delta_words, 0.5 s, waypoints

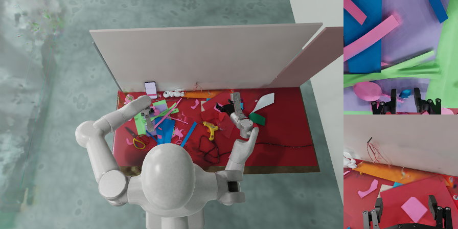R 296 1139 432, -25 58 77, 95 2 30, 71. L -180 1316 424, -2 99 10, -96 1 -29, 27. Camera 1337, -1 95 30, 100 1 0

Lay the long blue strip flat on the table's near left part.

L right 3 up 36 near 14 ccw 2 open 1
